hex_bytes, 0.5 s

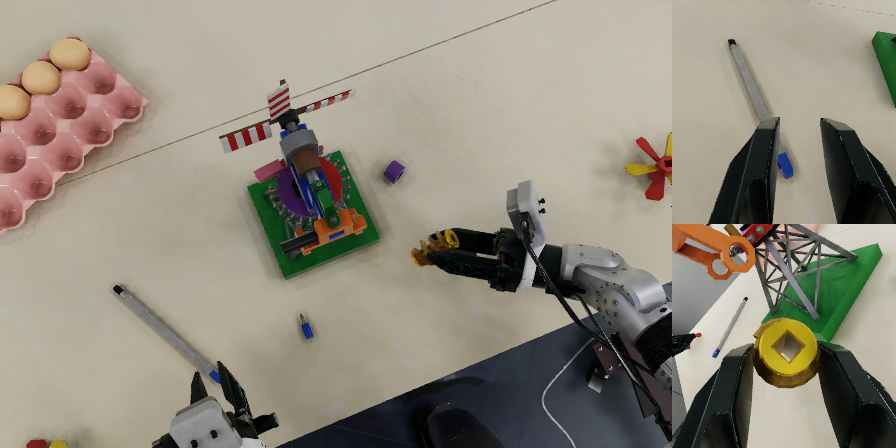R 115 759 193, -97 11 21, 23 63 74, 32. L -135 768 53, -35 39 85, 90 -13 43, 23. Camera 829, 0 96 28, 100 0 0

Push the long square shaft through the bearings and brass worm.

7C3680A449A1A78B08FE56CD80F7E2C4072770CBC5
